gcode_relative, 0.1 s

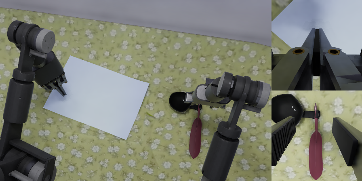R 542 -183 98, 26 3 -97, 2 -100 -2, 49. L 521 257 52, -1 -16 -99, 66 -74 12, 0. Camera 69 -65 1197, 40 7 -91, 18 -98 0

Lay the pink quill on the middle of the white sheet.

T1 G91 G1 X1.4 Y1.9 Z-8.4 A-0.1 B-1.6 C0.6 S48.0
T2 G91 G1 X1.0 Y0.5 Z-4.9 A-0.2 B0.0 C0.3 S0.0
